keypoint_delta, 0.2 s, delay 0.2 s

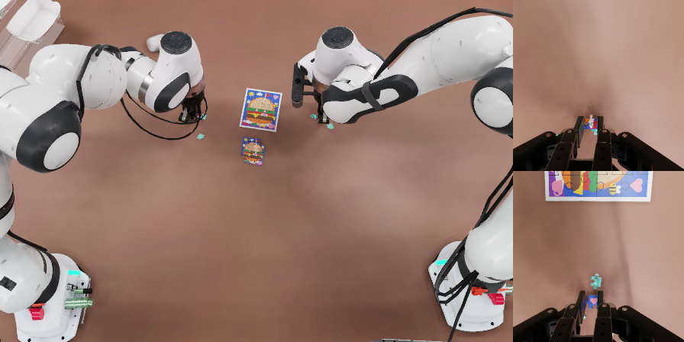R 189 1285 637, 0 100 -6, 9 6 99, 19. L -171 1277 639, 0 100 0, 33 0 94, 17. Camera 1302, 0 94 34, 100 0 0

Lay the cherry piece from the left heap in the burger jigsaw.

R504493500499500504499499495 L500500500499500496502500504
